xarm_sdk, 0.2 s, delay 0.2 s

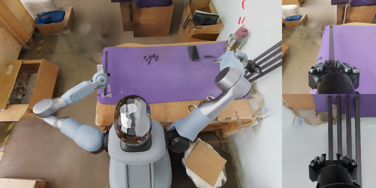R 426 -837 288, 0 -91 -42, 100 0 0, 37. L 608 252 85, 70 8 -71, 5 -100 -6, 21. Camera -147 -27 1111, 46 -1 -89, -4 -100 -1
right.set_servo_cartesian([426.1, -836.8, 288.4, -179.9, 65.0, 90.0])
right.set_gripper_position(300)
left.set_servo_cartesian([607.6, 252.4, 85.1, -174.8, -44.6, -0.7])
left.set_gripper_position(170)

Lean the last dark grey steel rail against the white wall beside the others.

right.set_servo_cartesian([429.6, -799.5, 286.4, -179.4, 61.2, 91.9])
right.set_gripper_position(303)
left.set_servo_cartesian([597.9, 212.5, 91.7, -176.1, -46.3, -5.2])
left.set_gripper_position(5)
